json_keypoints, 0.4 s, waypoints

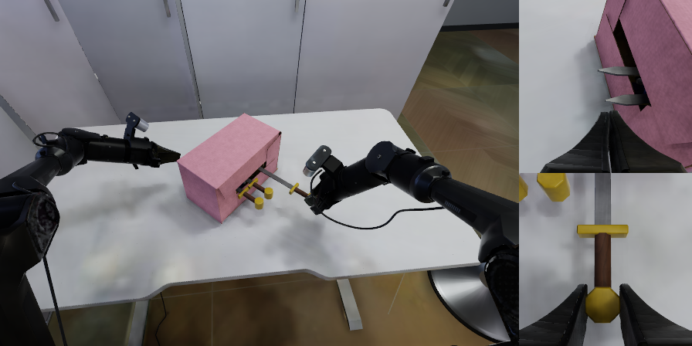R 350 -163 86, 33 39 -86, 75 -67 -2, 22. L 494 180 105, 34 -77 -55, -78 -55 29, 0. Camera -15 -10 607, 65 -5 -76, -7 -100 0
{"right": {"points": [310.0, -210.1, 188.7, 334.5, -149.0, 86.3, 365.6, -176.7, 85.6]}, "left": {"points": [453.1, 271.7, 170.5, 486.0, 174.2, 107.9, 501.6, 185.3, 102.1]}}

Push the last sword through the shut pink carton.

{"right": {"points": [335.1, -187.3, 184.0, 369.3, -134.7, 81.2, 384.1, -148.2, 81.2]}, "left": {"points": [453.1, 271.8, 170.6, 485.9, 174.4, 108.0, 501.5, 185.4, 102.2]}}
